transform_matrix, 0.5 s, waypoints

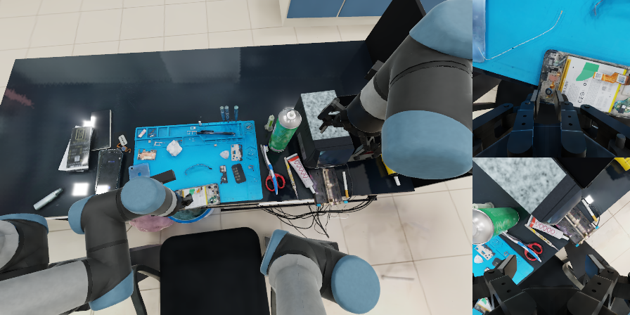R 320 -398 289, -4 0 -100, -67 -74 3, 85. L 218 52 29, 0 0 -100, 28 -96 0, 21. Camera 138 -138 755, 31 -2 -95, -7 -100 0
right matrix: 0.739 -0.673 -0.036 0.320 -0.673 -0.739 -0.001 -0.398 -0.026 0.025 -0.999 0.289; gripper: 0.085
left matrix: 0.959 0.284 0.001 0.218 0.284 -0.959 0.002 0.052 0.002 -0.001 -1.000 0.029; gripper: 0.021

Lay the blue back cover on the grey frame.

left matrix: 0.959 0.284 0.000 0.218 0.284 -0.959 -0.003 0.052 0.000 0.003 -1.000 0.046; gripper: 0.085
